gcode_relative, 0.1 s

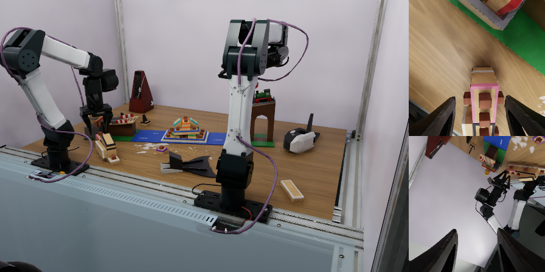R 316 -150 295, 4 95 -32, -86 -13 -50, 40. L 177 285 67, -1 -1 -100, 81 -58 0, 52. Camera -722 -550 503, 85 38 -37, 41 -91 0

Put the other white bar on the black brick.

T1 G91 G1 X0.0 Y0.0 Z0.0 A0.0 B0.0 C0.0 S40.0
T2 G91 G1 X0.3 Y-0.2 Z-3.8 A0.0 B0.0 C0.0 S52.9
